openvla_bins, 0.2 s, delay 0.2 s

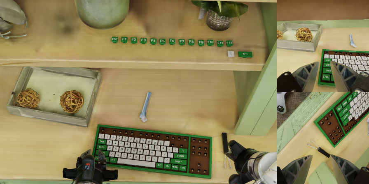R 277 191 1161, -19 7 98, -64 -76 -7, 37. L -127 179 1179, 1 -50 86, 100 4 1, 22. Camera 1196, 2 -53 -85

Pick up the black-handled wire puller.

128 120 136 124 129 99 106 129 128 128 128 128 128 64
